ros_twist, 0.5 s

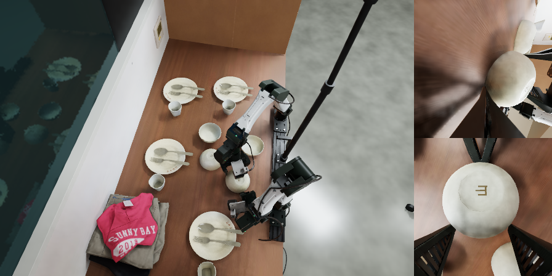R 212 117 46, -14 23 -96, 89 45 -2, 89. L 160 217 11, 37 -68 -63, 32 -54 77, 0. Camera 255 695 1252, 8 -52 -85, -99 -16 0

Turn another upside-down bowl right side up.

right_twist: {linear: {x: -0.021, y: 0.024, z: 0.036}, angular: {x: 0.06, y: 0.07, z: 0.01}}
right_gripper: {position: 0.088}
left_twist: {linear: {x: -0.001, y: 0.002, z: -0.001}, angular: {x: 0.00, y: 0.00, z: 0.00}}
left_gripper: {position: 0.000}
